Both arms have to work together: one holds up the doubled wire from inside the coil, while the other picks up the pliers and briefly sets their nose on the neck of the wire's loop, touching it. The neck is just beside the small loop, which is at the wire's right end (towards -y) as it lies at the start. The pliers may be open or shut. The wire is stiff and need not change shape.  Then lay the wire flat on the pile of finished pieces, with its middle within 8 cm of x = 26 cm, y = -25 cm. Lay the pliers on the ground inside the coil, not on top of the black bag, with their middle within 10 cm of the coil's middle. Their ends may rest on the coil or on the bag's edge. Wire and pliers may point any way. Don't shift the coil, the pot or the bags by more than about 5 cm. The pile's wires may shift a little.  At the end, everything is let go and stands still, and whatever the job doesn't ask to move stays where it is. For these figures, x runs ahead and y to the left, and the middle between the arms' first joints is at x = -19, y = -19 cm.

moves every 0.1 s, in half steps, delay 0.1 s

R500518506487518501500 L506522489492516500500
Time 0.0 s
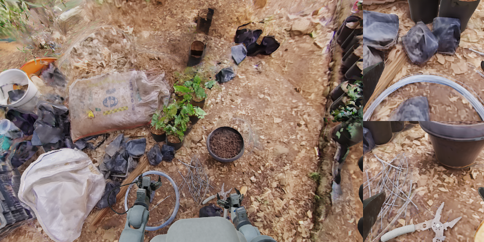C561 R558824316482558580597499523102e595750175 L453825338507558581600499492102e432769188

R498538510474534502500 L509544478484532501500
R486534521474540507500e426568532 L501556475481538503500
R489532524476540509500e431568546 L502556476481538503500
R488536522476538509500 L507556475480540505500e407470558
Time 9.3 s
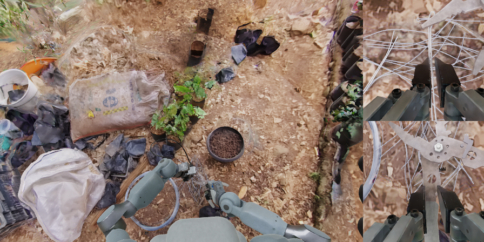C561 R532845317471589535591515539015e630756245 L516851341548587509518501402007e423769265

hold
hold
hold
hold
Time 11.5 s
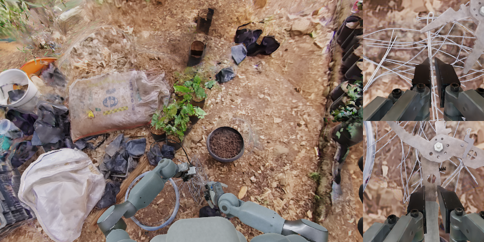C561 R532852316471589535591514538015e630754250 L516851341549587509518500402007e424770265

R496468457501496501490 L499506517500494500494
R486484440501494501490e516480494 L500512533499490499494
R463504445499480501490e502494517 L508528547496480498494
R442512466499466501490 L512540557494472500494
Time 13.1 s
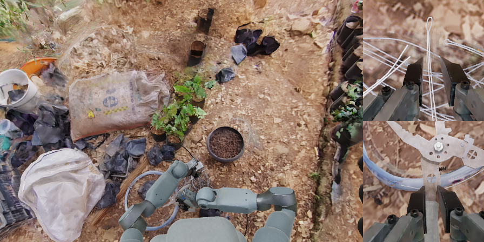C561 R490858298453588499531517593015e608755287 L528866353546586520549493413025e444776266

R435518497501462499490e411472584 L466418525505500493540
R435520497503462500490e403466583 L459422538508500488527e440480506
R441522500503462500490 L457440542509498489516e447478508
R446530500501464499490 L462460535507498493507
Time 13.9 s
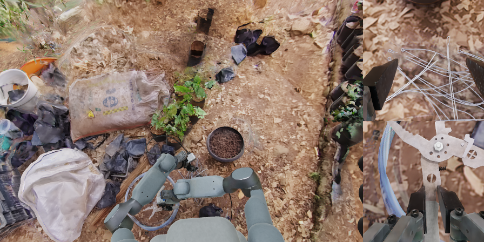C561 R465869294458588478485518597015e572752306 L519847361554580525549494413076e430772267

R482560501 L497502500
R489544497 L496502498
R496522498500500500519 L497502500e491492508
R499508499500500500519 L497502500e492492510
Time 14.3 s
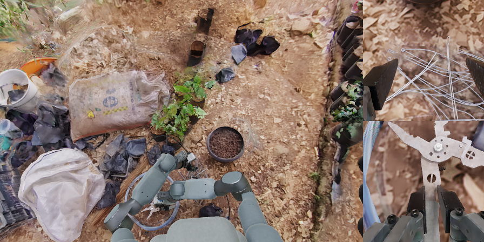C561 R461879294458588478485517597016e563756303 L519847361554580525550493413076e430772267

R501502499500500500516 L496504501
R501502499500500500505 L497504500
hold
hold
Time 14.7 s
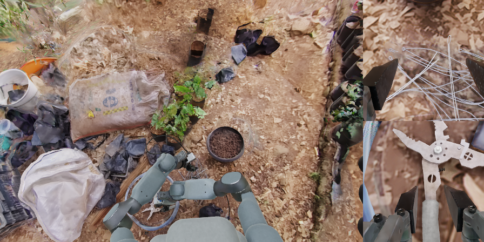C561 R461879294458588478485517597032e563756303 L519847361554580525549494413076e429771267

hold
R508474503
R515446508
R518416516e558470522
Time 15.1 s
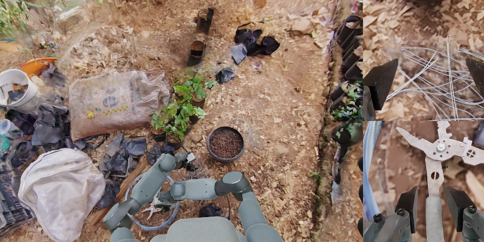C561 R464876294459588478485518597032e567754304 L519847361554581525549494413076e429771267

R516402515e563464524
R512406510
R509416510
R504450507
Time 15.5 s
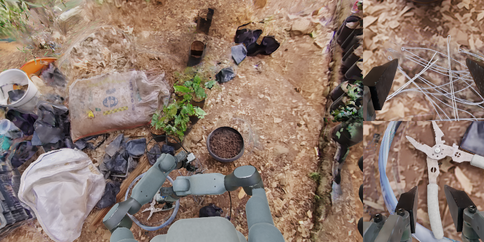C561 R467861296459588478485518597032e575749308 L519847361554580525549494413076e429771268

R498480504 Le494494508
R499496501 Le494494508
hold
hold
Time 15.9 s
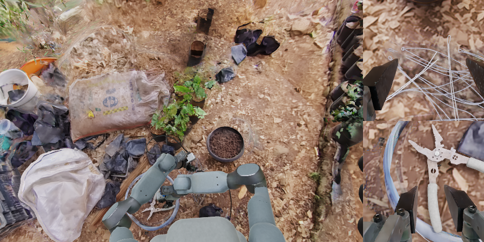C561 R467857297458588478485517597032e578746309 L518847361554581525549494413076e428770268

hold
hold
hold
hold
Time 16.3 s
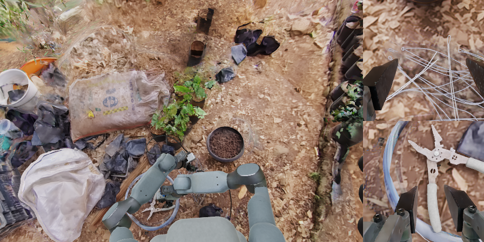C561 R467857297458588478485517597032e578746309 L519847361554580525549494413076e428770268

hold
hold
hold
hold
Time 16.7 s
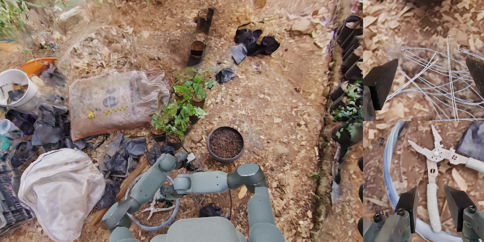C561 R467857297458588478485517597032e578746309 L519847361554580525549494413076e428770268

hold
hold
hold
hold
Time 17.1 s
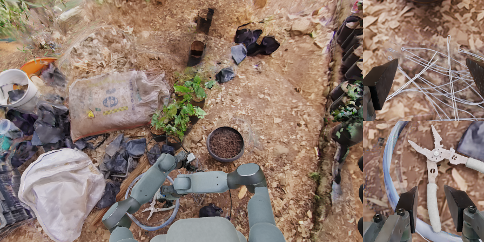C561 R467857297458588478485517597032e578746309 L519847361554580525549494413076e428770268

hold
hold
hold
hold
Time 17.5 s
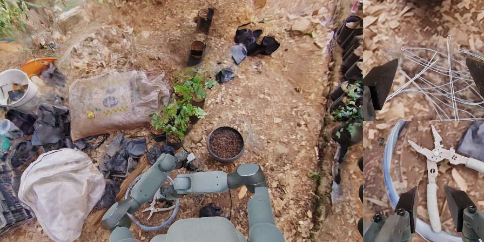C561 R467857297458588478485517597032e578746309 L519847361554580525549494413076e428770268

done
